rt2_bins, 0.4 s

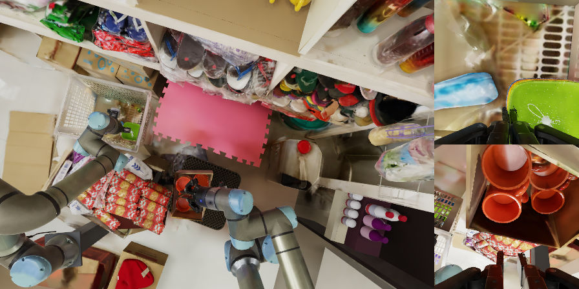R 241 -127 213, 3 65 -76, -99 -11 -13, 19. L 564 211 -109, 0 0 -100, -25 -97 0, 3. Camera 373 -228 1202, 6 -5 -100, -8 -100 4

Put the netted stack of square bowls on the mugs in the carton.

0 135 55 160 128 128 128 200 129 131 199 128 128 128 255
